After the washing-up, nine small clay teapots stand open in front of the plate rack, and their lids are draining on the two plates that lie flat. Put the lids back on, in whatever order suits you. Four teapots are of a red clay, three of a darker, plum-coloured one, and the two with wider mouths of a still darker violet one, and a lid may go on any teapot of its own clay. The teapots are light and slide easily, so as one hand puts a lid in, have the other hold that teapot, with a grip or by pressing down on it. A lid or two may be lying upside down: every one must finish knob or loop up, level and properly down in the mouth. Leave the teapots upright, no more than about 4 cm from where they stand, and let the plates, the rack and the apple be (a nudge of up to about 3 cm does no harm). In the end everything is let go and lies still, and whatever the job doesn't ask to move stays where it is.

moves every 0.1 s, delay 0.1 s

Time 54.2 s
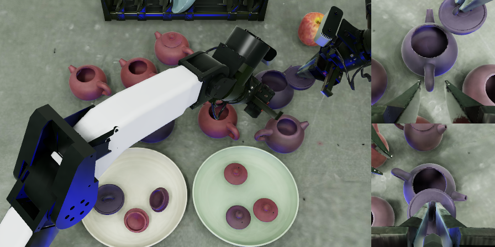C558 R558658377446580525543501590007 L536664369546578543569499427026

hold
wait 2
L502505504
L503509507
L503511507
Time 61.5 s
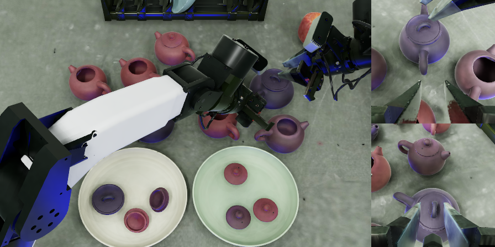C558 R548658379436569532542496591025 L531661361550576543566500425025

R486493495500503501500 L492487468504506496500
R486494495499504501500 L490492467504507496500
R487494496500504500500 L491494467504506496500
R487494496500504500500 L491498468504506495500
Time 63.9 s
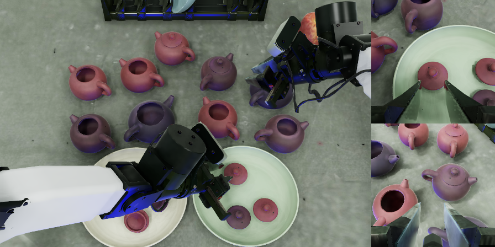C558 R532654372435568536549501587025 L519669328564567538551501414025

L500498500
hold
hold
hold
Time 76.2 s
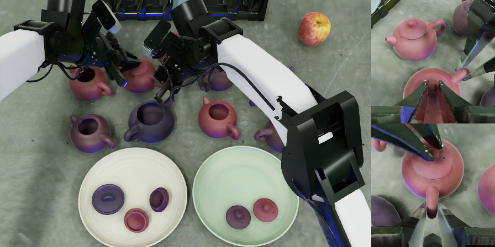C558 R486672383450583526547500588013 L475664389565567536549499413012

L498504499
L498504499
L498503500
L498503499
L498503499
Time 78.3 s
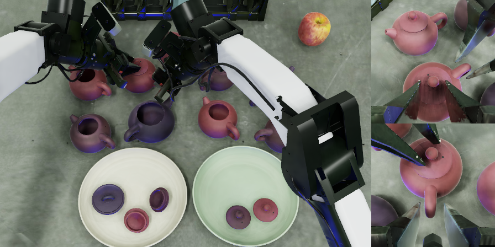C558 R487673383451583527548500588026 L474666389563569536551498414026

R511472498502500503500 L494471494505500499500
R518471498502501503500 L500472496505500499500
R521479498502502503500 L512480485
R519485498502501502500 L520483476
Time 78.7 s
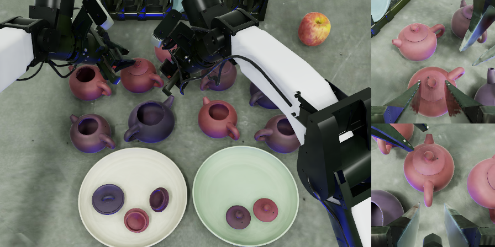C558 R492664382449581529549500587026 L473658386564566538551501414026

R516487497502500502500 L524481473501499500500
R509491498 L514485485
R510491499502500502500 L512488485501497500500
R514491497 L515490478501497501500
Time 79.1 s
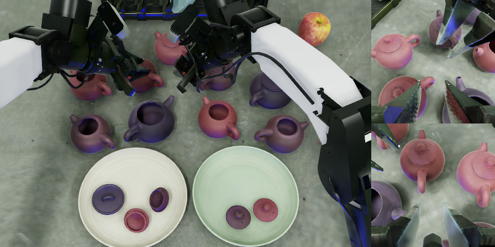C558 R497660381448580530551500586026 L481654377564567537550501413026

R518489497502501502500 L522487473
R512490500502500502500 L516488484
R511492499502500502500 L513491485501497500500
R514493496 L516492479500497500500
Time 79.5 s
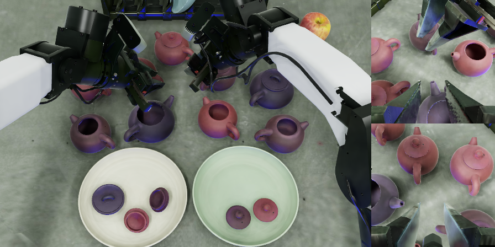C558 R503658380447578532552501585026 L488652368563568538550501413026

R519490497502500502500 L522490473501497500500
R513491500503500502500 L515490483
R512493499503500502500 L513493485502497500500
R514494496 L516494480501497500500
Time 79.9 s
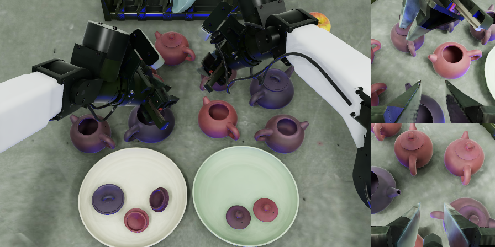C558 R509656379445577534553500585026 L495652359562568538551501414026

R519493496502500502500 L522493473
R513494499 L515492483502498499500
R512494499502500502500 L513494485502497499500
R514495496 L516496480501496499500
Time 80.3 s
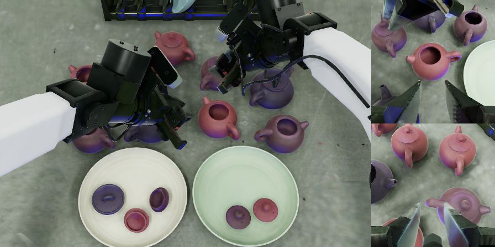C558 R515655378445575535554501584026 L501652350561569538552501414026

R520494496502501502500 L523496473501497499500
R513495499 L514494484502497499500
R512495499 L513496486502497499500
R514495496502499502500 L516498481502497499500
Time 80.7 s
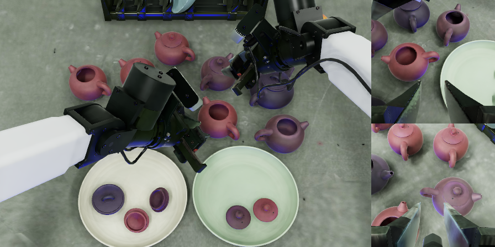C558 R521654377444574537555501583026 L508653341560570538553501415026

R520495496502500502500 L522499473501497499500
R513495498 L514496484501497499500
R512496498502500502500 L513497486501496499500
R514497496 L516501482502496499500
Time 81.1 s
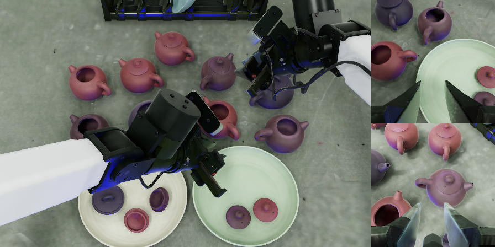C558 R527653376443573538556501583026 L515655332560571538553501415026

R520497496502500502500 L522504474501497499500
R513497498 L514501485501498498500
R511497497502500501500 L513504487501497499500
R514497496502500502500 L516508483501496499500
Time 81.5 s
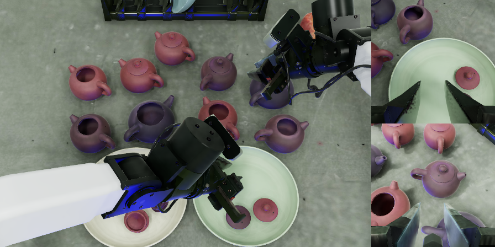C558 R533654375442571540557501582026 L521657323559571538554501416026

R518497496502500502500 L519511477501497499500
R513497498 L513507485
R509498498502499501500 L509505493501496499500
R508498497 L508506494501497499500
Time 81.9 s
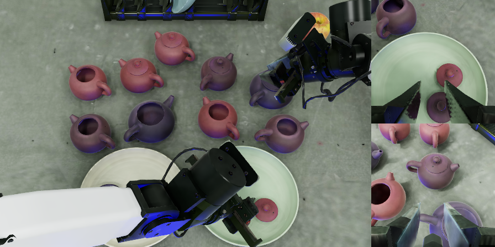C558 R539654374441570541558502581026 L527662315558571539555501416026

R509498498502500501500 L509506492
R507498498 L508503494501497498500
R505498498 L506503497501497498500
R504498498 L504502498501497499500
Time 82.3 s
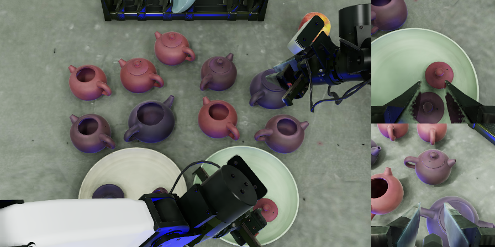C558 R542654373441569542559501581026 L530666311558572539555500417026

R504497498 L503501499
R503497499501499501500 L504501498
R503498498 L504500498
R503498498 L504500498
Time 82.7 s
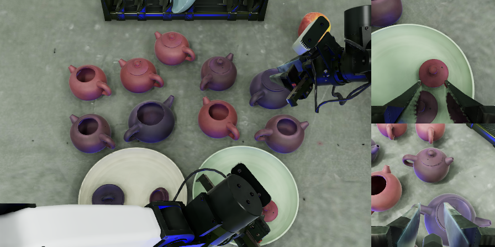C558 R544654373441568542559501581026 L531668310557572539556501417026

R502498498 L502498500
R500498498 L501497502
R499498498 L500497503
R499498498 L500496503
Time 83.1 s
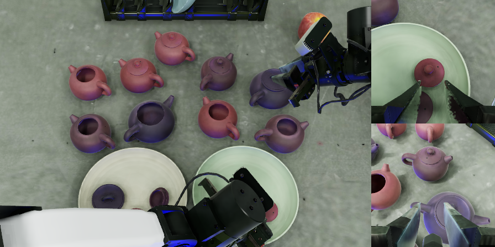C558 R545654373440568542559501581026 L532669309557572539556500417026

R500498498 L500496503
R500498498 L500496503
R500499499 L500497502
L500498501
L500498501
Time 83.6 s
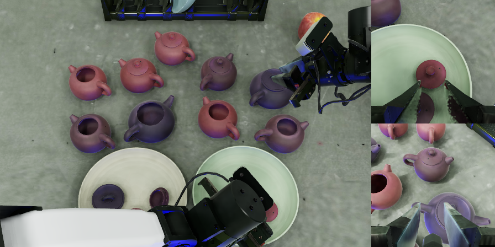C558 R545654372440568542558501581026 L532668309557571541557501418026

L500498501
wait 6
L505504504499500499500
L509508507
L511510508498501499500
L509510506
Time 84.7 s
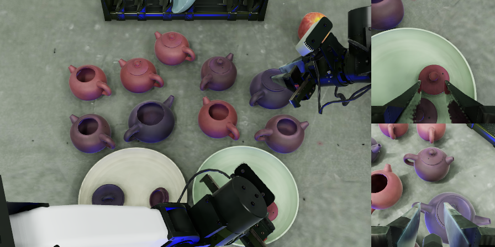C558 R545654372440568542558501581026 L534669312557570542558500419026

L508508504498501499500
L507507503
L505505501
L505506501
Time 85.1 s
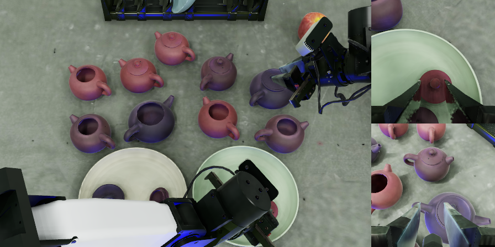C558 R545654372440568542558501581026 L536671314558571541558499419026

L505508501
L505510501
L504507500
L504504499
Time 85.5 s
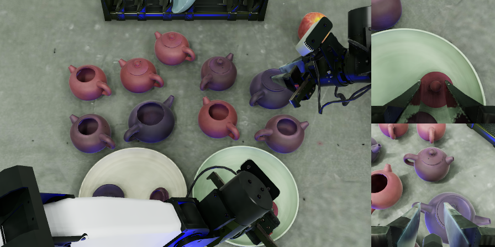C558 R545654372440568542558501581026 L537673314558571541559499419026

L503503499
L502503499
L502504498
L502504498
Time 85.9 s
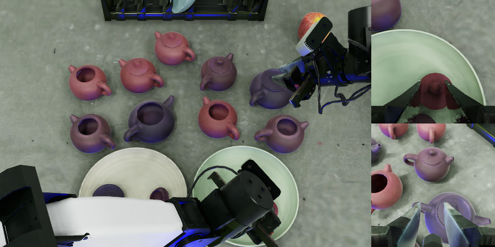C558 R545654372440568542558501581026 L537674315558570541558499419026

L501502499
hold
hold
hold
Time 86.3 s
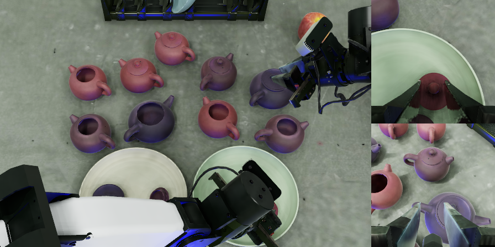C558 R545654372440568542558501581026 L538674314558571540558498419026

hold
L500501500500500500474
L500501500500500500474
L500501500500500500488
L500500500500500500489
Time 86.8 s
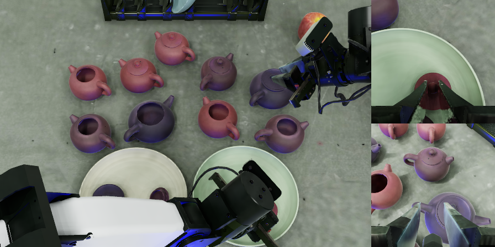C558 R545654372440568542558501581026 L538674314559571540558498418012

L500500500500500500489
L500500500500500500489
L500492500500500498490
L500484500501500497490
L498472501502500494490
L495462503503500493490
R489499500 L486465510502500495490
R477498500 L477472515501500499490
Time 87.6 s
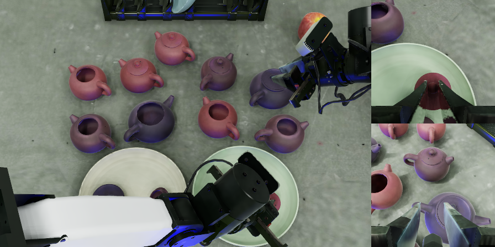C558 R544654372440568542558501581026 L537665315563566541557496418012

R469497501 L472478516499500502490
R470497502 L469484518499500503490
R473498503 L469489517
R473498503 L468492518499501503490
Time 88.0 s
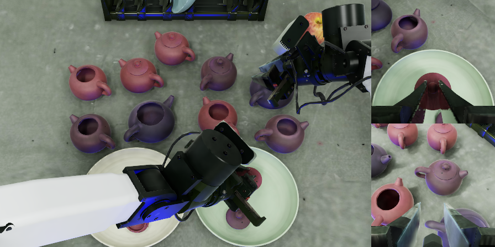C558 R534653372439568541557501582026 L526657323562567541558496419012

R482500503 L478494511
R481502503 L478494511
R477502503499502499500 L474493514499501501490
R471502503 L468493519
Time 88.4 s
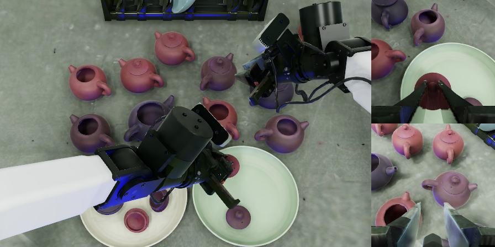C558 R525652372439568541557501582026 L517656329560569540558497419012

R481502502 L477495513
R482503503 L479495511500502501490
R477502503500502498500 L475495513499502502490
R471502502 L468495518
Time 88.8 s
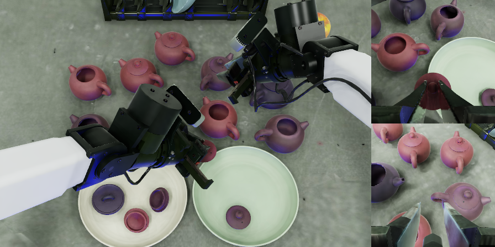C558 R517652373440569541557501582026 L507655335559571539558497419012

R481503502 L478494513
R482504503 L480494512500502501490
R478503504 L476494515
R471503502 L469494519500502501490
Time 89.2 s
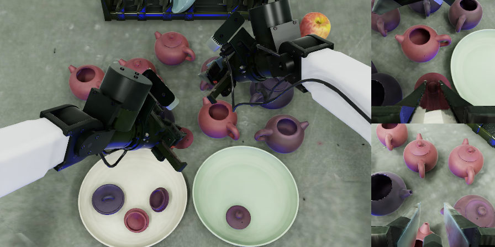C558 R508652373441569541557501582026 L497654342557572539558497419012

R480503502 L479496512
R481504503 L481497511499502501490
R477504504 L476498514
R471505502500502499500 L469499519499501502490
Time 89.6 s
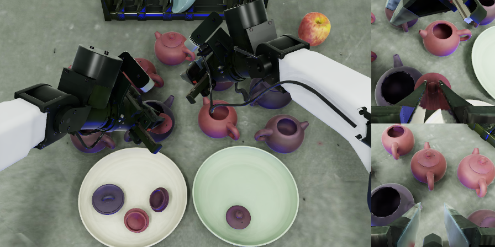C558 R500653373441569541557501582026 L487653349556573538558498419012

R480504502 L479499512
R482505502 L481499510499502501490
R479507503 L476499514498502501490
R472508501 L470499519
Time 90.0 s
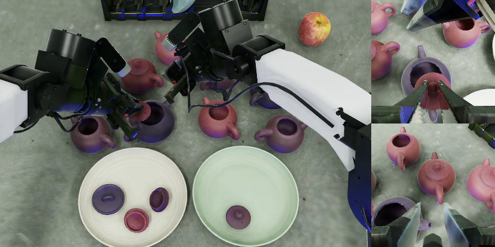C558 R491653374441569541558500582026 L478653356554575537558498419012

R480506500 L479500511
R482507501499502498500 L481500509499502501490
R479508503 L477500514499503501490
R473511500 L470501519499502501490
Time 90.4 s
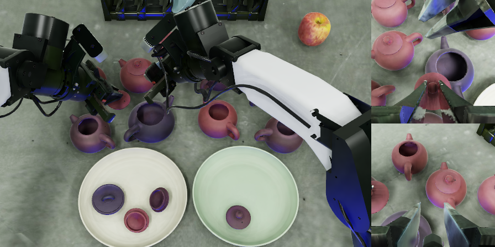C558 R482655374441570541558500582026 L468654362553577537558499419012

R481510499 L479501511
R482510501 L481501510498502501490
R479511503 L479501513
R475513501 L473503516498501501490
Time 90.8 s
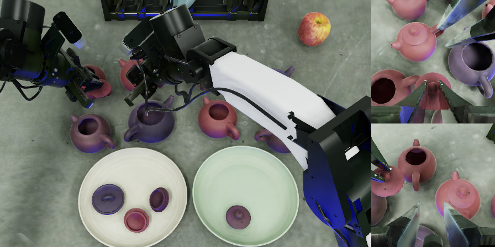C558 R474657374442570541558500582026 L458655369551578536558499418012

R482512499 L479502510
R486510501499501498500 L485502508
R488510502 L488502507499502500490
R488512500 L487502507
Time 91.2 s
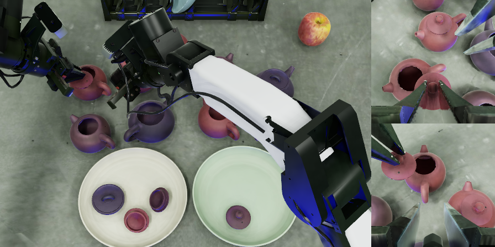C558 R467659375442571541557500582026 L449656375550579535558500419012

R490512499 L489501505
R492510501 L493501504
R494508501 L495501502
R494508501 L496501502498501499490
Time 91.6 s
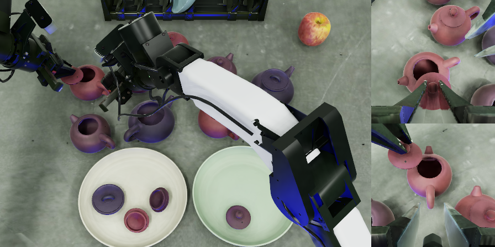C558 R463662374442571540557500582026 L444657378549580535558500419012

R494508500 L496500502
R494508500 L496500501
R494508500 L496500501
R496507500 L498500500
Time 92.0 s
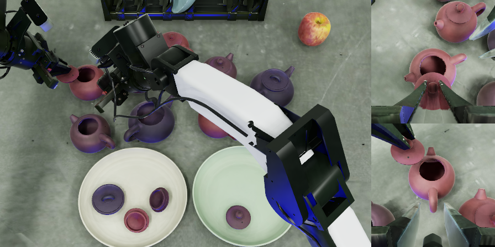C558 R461663375442571540557500582026 L441658380548581534558500419012

R498506500
R499505501 L502499498
R499505501 L503498498
R500506500 L503498498
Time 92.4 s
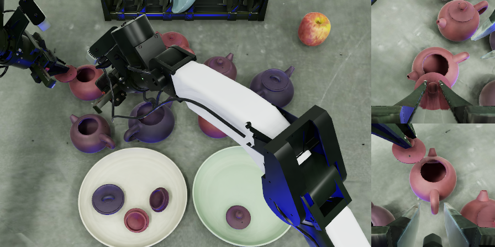C558 R461663375442571540557500582026 L441658380549581534558499419012

R500506500 L502499499
R499504500
R499502501
hold
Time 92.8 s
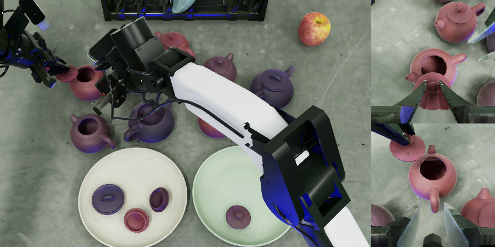C558 R461664374443572540558500582026 L441658380550580533558498418012

hold
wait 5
R498506503500498500500
R496510506500495500500
R497512505499494500500
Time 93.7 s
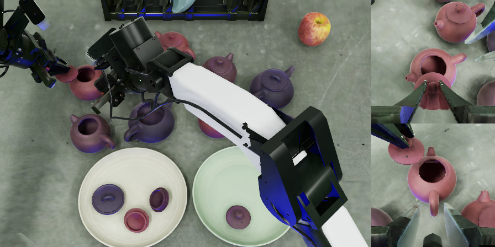C558 R460665376442571541557500582026 L441658380550580533558498418012

R500509503499495499500
R500507501499497499500
R499507499
R500510498
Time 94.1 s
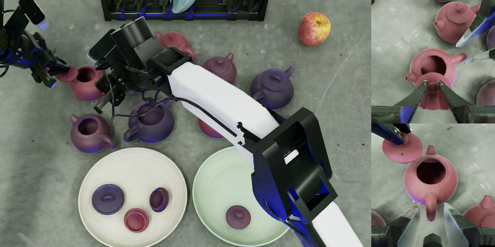C558 R459668377441571538554500584026 L441658380550580533558498418012

R500510499
R499509499
R499508499
R499505499
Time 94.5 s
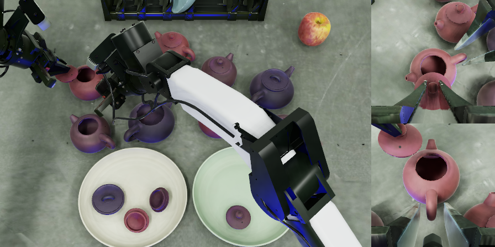C558 R459671377441572538554500584026 L441658380550580533558498418012

R500503499
R500501499
hold
hold
R500501499500499500475
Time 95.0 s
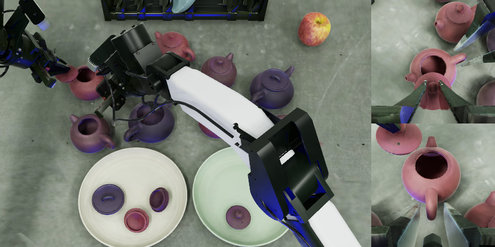C558 R459672377441572537554500584026 L441658380550580533558498418012

R500501499500499500475
R500500499500500500489
R500501499500500500489
R500501499500500500489
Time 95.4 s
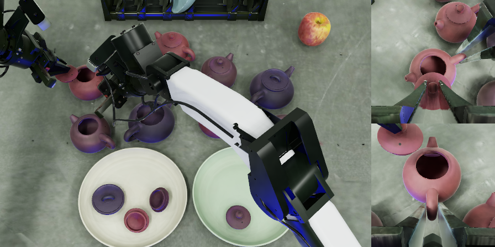C558 R458672377441572537553500585013 L441658380550580533558498418012

hold
hold
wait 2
L507504505500500501490
L513508509
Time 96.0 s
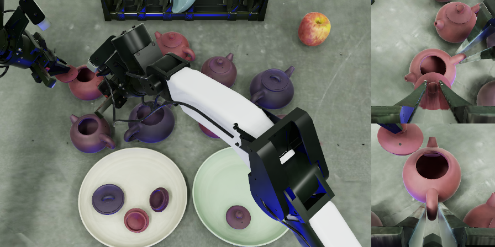C558 R458672377441571537553500585013 L442658380550580533557498418012

L515510510499500502490
L510508510
L505505508
L502507505
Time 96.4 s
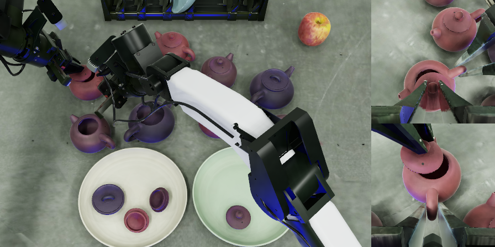C558 R458672377441571537553500585013 L447661383550581531556497417012

L500508504
L499509503
L498508501
L498508501504498496490
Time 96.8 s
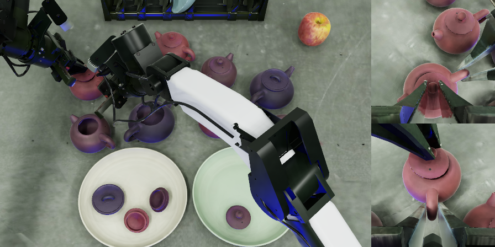C558 R458672377441571537553500585013 L448663384550581532556498417012

L498509500507499491490
L497508499506499491490
L497506499503499496490
L497505499
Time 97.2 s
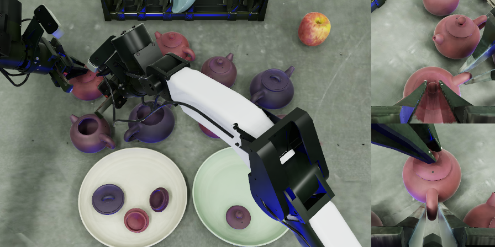C558 R458672377441571537554500584013 L449664384558572538556499417012

L497505499
L497505498498498502490
L497505498498498502490
L497505498498498502490
L497505499
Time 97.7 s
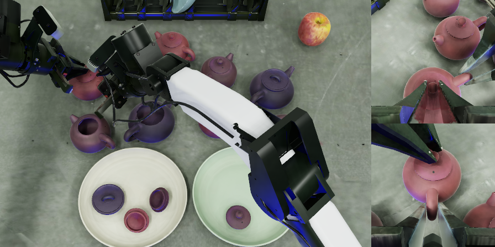C558 R458672377441571537554500584013 L449664385559571539556499417012

L498504498
L498504498
L498504498
L498503499
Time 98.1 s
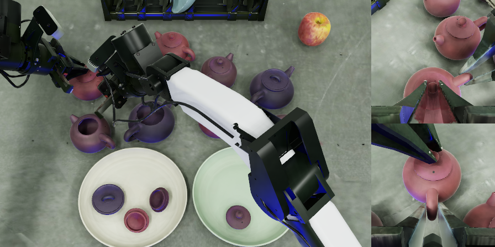C558 R458672377441571537554500584013 L449664385558571539557499418012

L498503500
L498503500
L498503500
L498503499
L498503500
L498502500
L498502500
L498502500
L498502500
L499502500
L499502500
L499502500
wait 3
R501500500500500500514 L499501500500500500515
R501500500500500500514 L499501500500500500515
R500500500499500500511 L500501499500500500511
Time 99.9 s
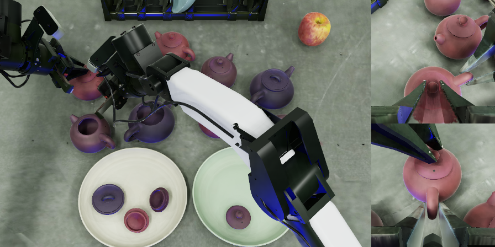C558 R459673376442573536553500585019 L448665385557572539558499418019

R497493504 L504497499
R497494504502500503500 L504496500502502498500
R498498503 L504496500502502498500
R499497502 L504497500
